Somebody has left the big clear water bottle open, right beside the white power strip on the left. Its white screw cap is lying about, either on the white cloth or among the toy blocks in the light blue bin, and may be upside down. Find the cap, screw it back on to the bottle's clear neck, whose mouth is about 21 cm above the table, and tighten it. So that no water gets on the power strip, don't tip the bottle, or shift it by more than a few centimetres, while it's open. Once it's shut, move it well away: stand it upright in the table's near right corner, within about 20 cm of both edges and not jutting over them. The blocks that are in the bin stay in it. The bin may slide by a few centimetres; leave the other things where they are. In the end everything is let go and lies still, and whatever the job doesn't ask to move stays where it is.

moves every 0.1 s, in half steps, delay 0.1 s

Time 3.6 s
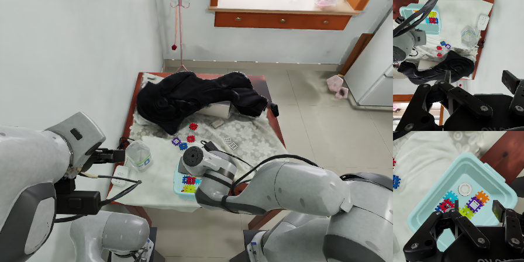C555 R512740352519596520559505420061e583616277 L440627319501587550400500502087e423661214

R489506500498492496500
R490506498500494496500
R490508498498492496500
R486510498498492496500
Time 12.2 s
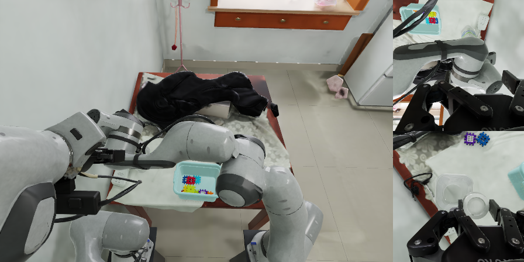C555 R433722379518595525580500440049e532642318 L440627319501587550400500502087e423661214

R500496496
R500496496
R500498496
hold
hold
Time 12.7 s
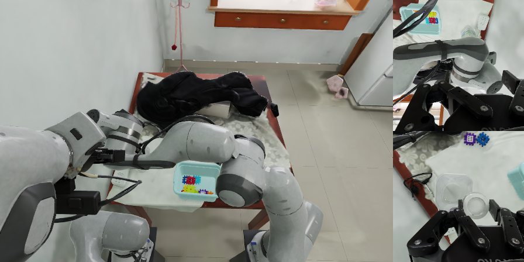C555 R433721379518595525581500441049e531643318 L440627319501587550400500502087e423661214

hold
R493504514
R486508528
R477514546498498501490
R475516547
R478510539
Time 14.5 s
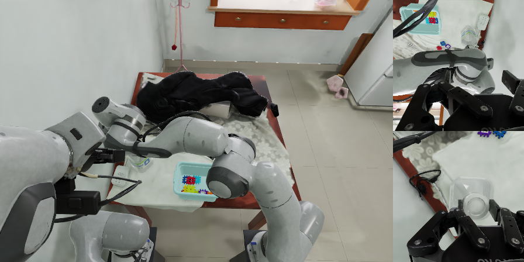C555 R427729390509599512581500441049e528653326 L440627319501587550400500502087e423661214

R501518497479500516490
R498520496490500507490
R498520496
R498518496
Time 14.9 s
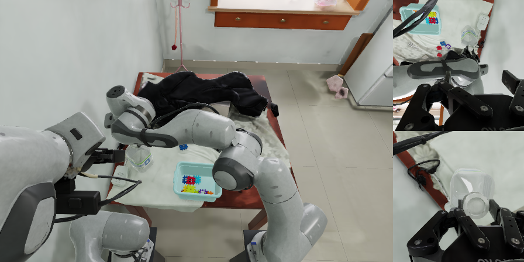C555 R428729390499600500581500441049e532651330 L440627319501587550400500502087e423661214

R498518496
R498518496
R498518496
R498518496
R498518496
R498518496
R498522496
R498524496499548498490
R498526496500596500490
R497526497500612500490
R496528500500612500490
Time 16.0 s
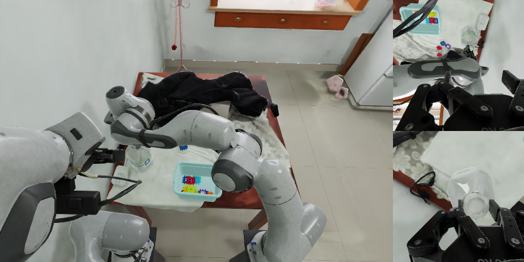C555 R428729389499600500538500407049e532651329 L440627319501587550400500502087e423661214

R496528500500608500490
R500500500500500500490
R500500500500500500490
R503502501496516502490
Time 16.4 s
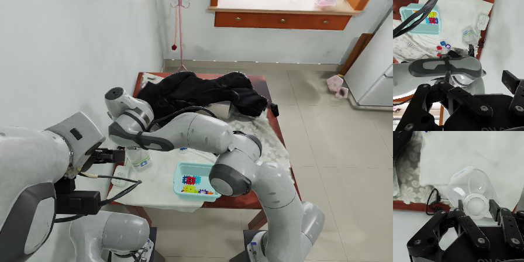C555 R427729389499600500504500400049e531650327 L440627319501587550400500502087e423661214

R499502498500510500490
hold
hold
hold
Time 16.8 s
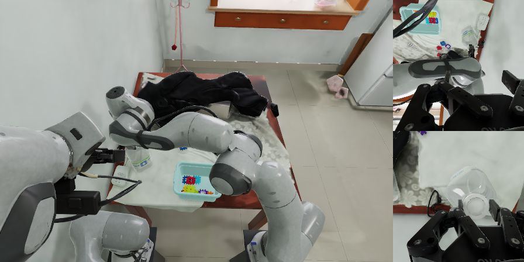C555 R427729389498600499499499400049e531650327 L440627319501587550400500502087e423661214

hold
R500502500500452500490
R500504500500404500490
R500510500497388499490
R501514502497388499490
R503514503499434498490
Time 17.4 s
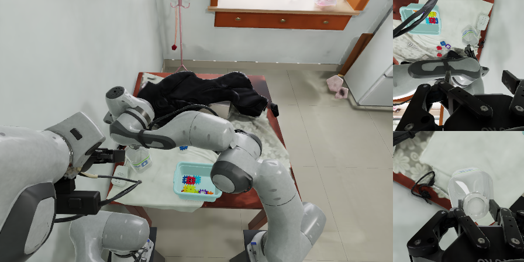C555 R427729389499600499559500420049e532651329 L440627319501587550400500502087e423661214

R503512501497482499490
R503516501
R503518501
R500500500
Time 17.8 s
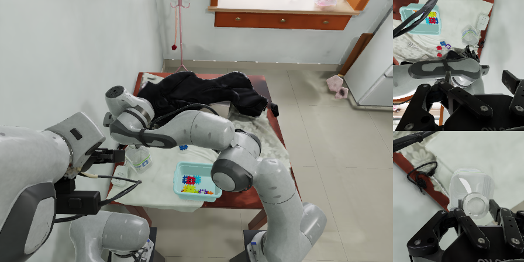C555 R427729389499600499573500432049e532652330 L440627319501587550400500502087e423661214

hold
hold
hold
hold
hold
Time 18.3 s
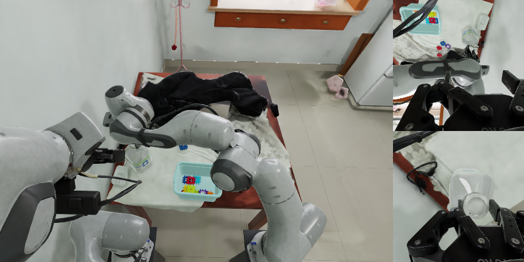C555 R427729389499600498573499432049e531652330 L440627319501587550400500502087e423661214

hold
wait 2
R500508500
R500514500501548502490
R500518500501596502490
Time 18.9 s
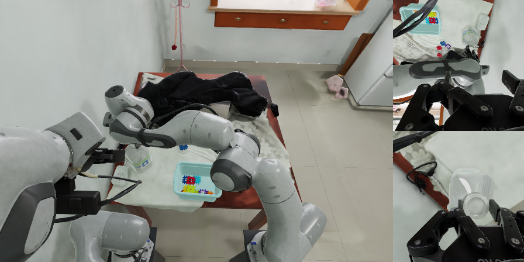C555 R427729389499600498568499427049e531652330 L440627319501587550400500502087e423661214

R501520502503612501490
R502520499501608497490
R500500500500500500490
R500500500500500500490
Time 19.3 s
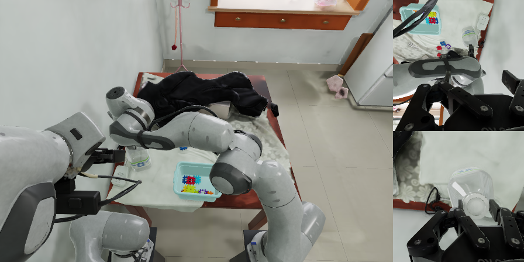C555 R427729389498600500510500401049e531650328 L440627319501587550400500502087e423661214

R503500503498516501490
R500498500500510500490
R498498496
hold
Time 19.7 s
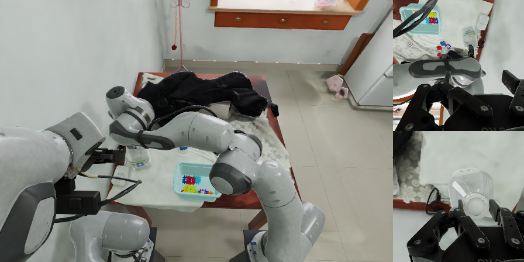C555 R427729390498600500507500400049e531650327 L440627319501587550400500502087e423661214

hold
hold
R499500498500500500517
R499500498500500500517
R499500498500452500517
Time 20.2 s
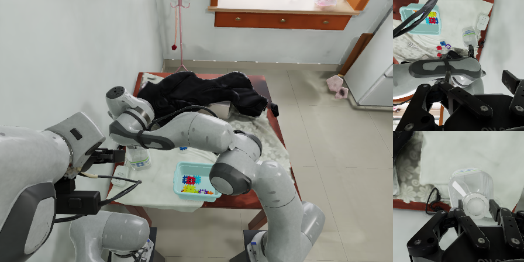C555 R427729390498600500507500400052e531650328 L440627319501587550400500502087e423661214

R498500501503404501512
R501496506503390501500
R502496505501390502500
R499500503499428498500
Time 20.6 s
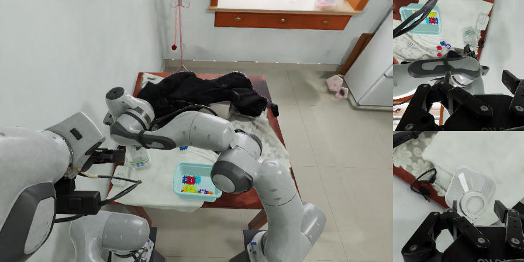C555 R427730389498600500567501425066e531651329 L440627319501587550400500502087e423661214

R495502504500466496500
R494502505501488497500
R495498504
R502494505
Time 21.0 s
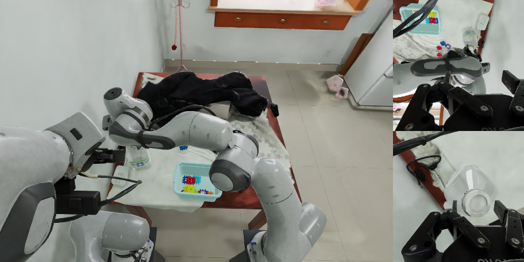C555 R426731389500600499583500444066e530654330 L440627319501587550400500502087e423661214

R504494505
R501496502
R501496502
hold
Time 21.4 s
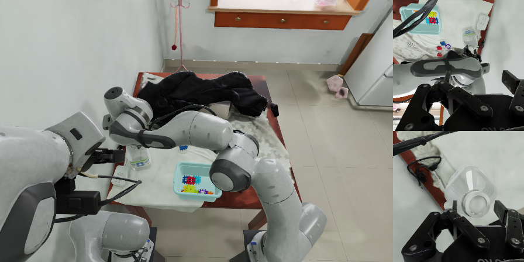C555 R426730389500600499583500444066e531653330 L440627319501587550400500502087e423661214

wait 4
R501498502499500512500
R502498504497498523500
R510498502496498530500
R508500499497498528500
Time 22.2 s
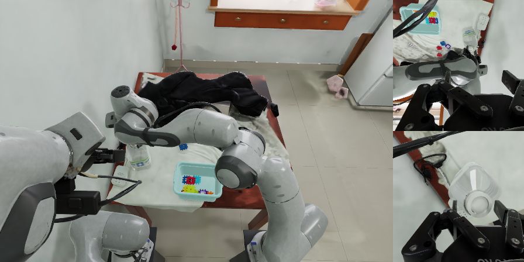C555 R426729391489599499583508445066e536649331 L440627319501587550400500502087e423661214

R500500496497498528500
R501500497495498528500
R505500502498498519500
R506502499499500507500
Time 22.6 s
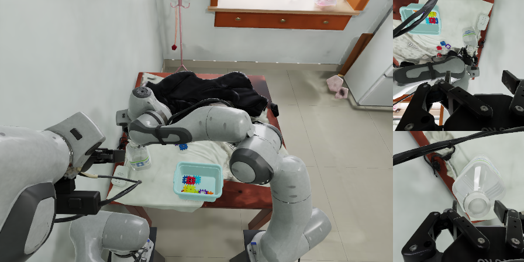C555 R427729391469595496580524446066e545642331 L440627319501587550400500502087e423661214

R495498494
R497498497
hold
hold
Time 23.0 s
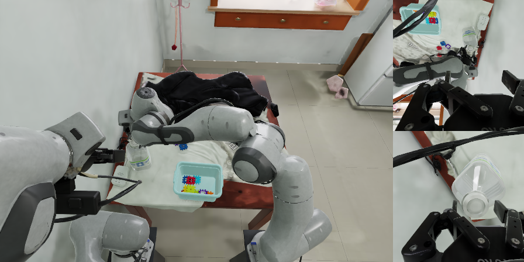C555 R426729390469595496580524446066e546641331 L440627319501587550400500502087e423661214

hold
hold
R497502499500500500460
R496504495500500500460
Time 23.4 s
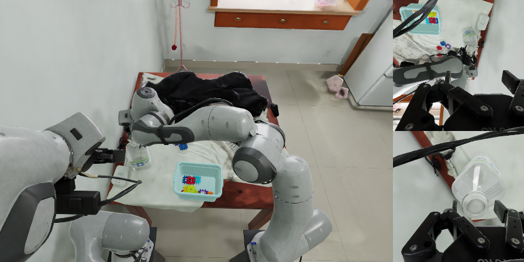C555 R427729390469595496580524445065e546641331 L440627319501587550400500502087e423661214

R497502497500500500460
R497502499500500500460
R500502500500500500460
R500502500500500500460
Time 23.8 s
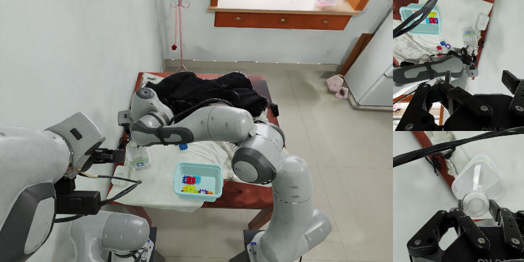C555 R426729390469595496580524445050e546641331 L440627319501587550400500502087e423661214

R500502500515454500460
R500502500529410502490
R498506501520432491490
R501510502507468477490
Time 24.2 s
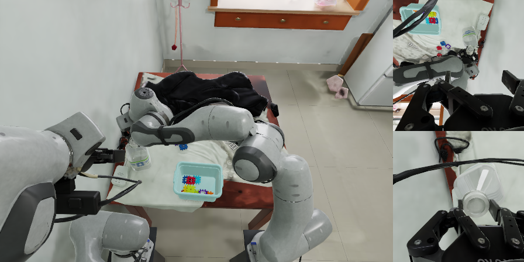C555 R426729390470595497594529482050e546642332 L440627319501587550400500502087e423661214

R500512500507480466490
R498514501506480469490
R502516504506480471490
R503514503506480469490
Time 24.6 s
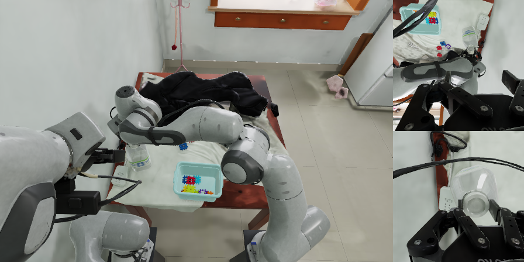C555 R426729389490599499599510501050e538649333 L440627319501587550400500502087e423661214

R502514504502488481490
R500512504499498494490
R507512506
R504512505
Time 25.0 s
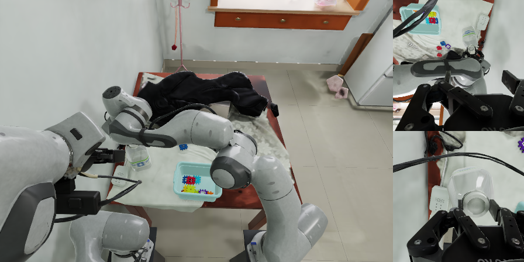C555 R425730390500600499600500507050e531656332 L440627319501587550400500502087e423661214

R503512503
R503512503
R503512503
R503512503
R503512503
R503518503
R504522505502548499490
R504526505502596499490
R505528502501612497490
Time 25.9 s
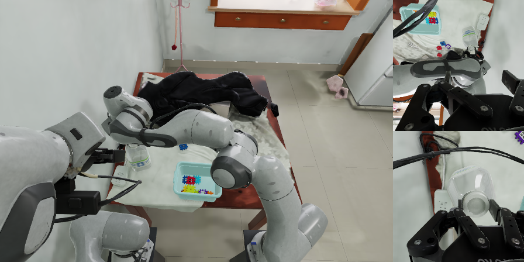C555 R425730390499600500599501483050e531655332 L440627319501587550400500502087e423661214

R508530499498612496490
R504526500498612496490
R506522499499608498490
R506526499499566498490
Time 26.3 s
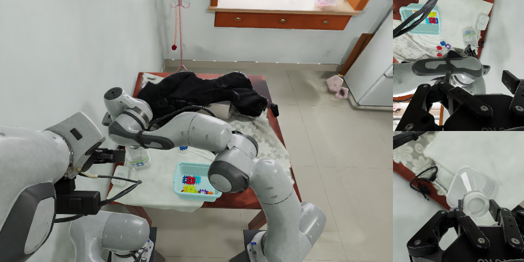C555 R425731390499600500555500416050e530654330 L440627319501587550400500502087e423661214

R506524499499568498490
R506524499497598497490
R506526499498612496490
R506528499498612496490
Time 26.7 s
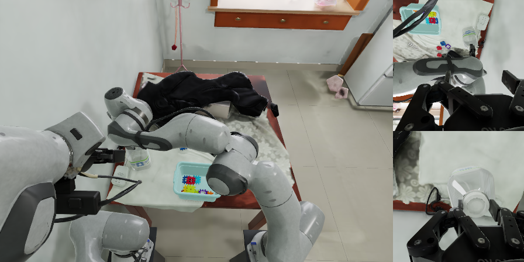C555 R425731390499600500494499400050e529653328 L440627319501587550400500502087e423661214

R505532498499614498490
R500500500500500500490
R500500500500500500490
R502504504500514500490
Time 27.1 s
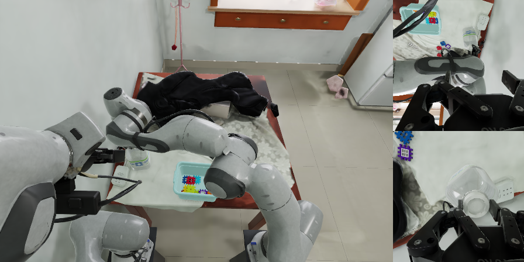C555 R425731390499600500449499414050e527653326 L440627319501587550400500502087e423661214

R501504502
R503504501
R503504503
R503504503
R503510503
R503516503
R503516501500548500490
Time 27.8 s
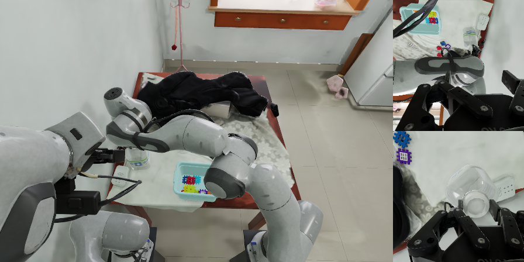C555 R425731391498600500446499416050e527653326 L440627319501587550400500502087e423661214

R503514501498596501490
R503514497497612499490
R498514490496612500490
R496496491497564499490
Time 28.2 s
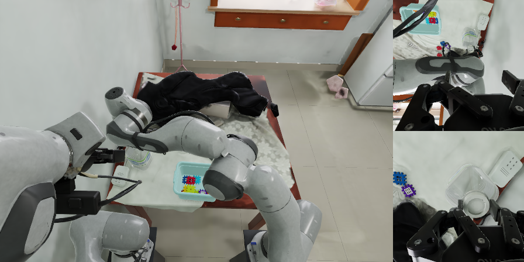C555 R426731392499600501406499467050e526653325 L440627319501587550400500502087e423661214

R495478494497516499490
R511452495
R526426495
R547420492
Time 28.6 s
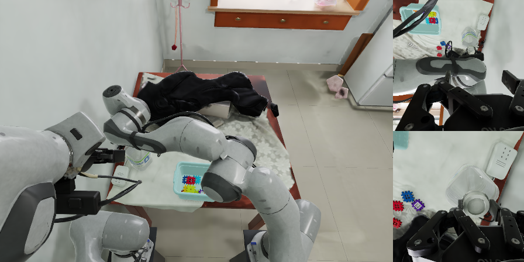C555 R428724391500600500401500483050e528650323 L440627319501587550400500502087e423661214

R555434486
R556444488
R554442489
R555438486
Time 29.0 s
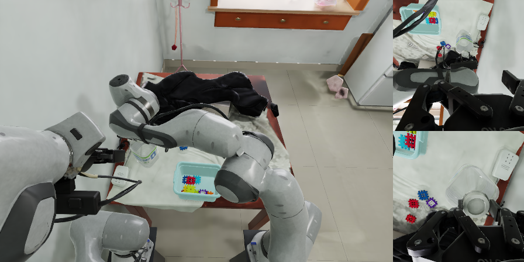C555 R438713389500600500401500484050e535640319 L440627319501587550400500502087e423661214

R557440485
R556440488
R556440488
R558448487
